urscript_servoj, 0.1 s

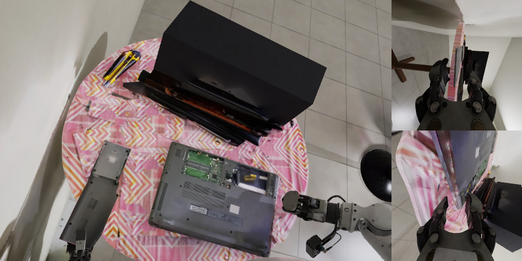R joints -118 -28 91 -88 -147 13 -52, 255 -326 34, 34 76 -56, 35 45 82, 42. L joints 126 -92 -90 -81 1 -47 -1, 218 243 4, 99 -1 -14, 14 0 99, 39. Camera 151 201 868, 36 -29 -89, -11 -96 27
servoj([-2.0584, -0.4974, 1.5804, -1.5376, -2.5595, 0.2236, -0.9060]) # right
rq_move(166) # right
servoj([2.1983, -1.6002, -1.5653, -1.4072, 0.0120, -0.8221, -0.0213]) # left
rq_move(172) # left

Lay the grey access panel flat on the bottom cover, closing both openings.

rq_move(255) # left
